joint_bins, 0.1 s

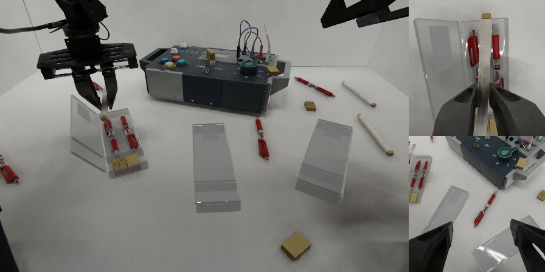R joints 30 -53 63 3 33 2, 211 -163 255, 60 41 -69, 49 -87 -9, 68. L joints -19 7 40 11 35 -46, 315 203 89, 17 4 -99, 30 -95 1, 10. Camera -104 13 312, 81 0 -59, -1 -100 0

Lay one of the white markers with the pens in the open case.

128 128 128 128 128 128 255 127 132 129 130 123 122 0
